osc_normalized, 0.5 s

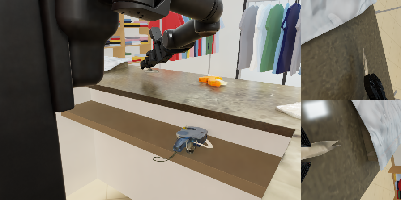R 554 224 355, 35 81 -47, 92 -40 0, 20. L 267 446 476, 76 -29 -59, -37 -93 -2, 105. Camera -406 -595 554, 74 60 -30, 63 -78 0

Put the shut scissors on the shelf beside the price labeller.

[0.001, -0.001, 0.003, 0.004, 0.002, -0.001, 1.00, 0.000, 0.000, 0.000, 0.000, 0.000, 0.000, -1.00]
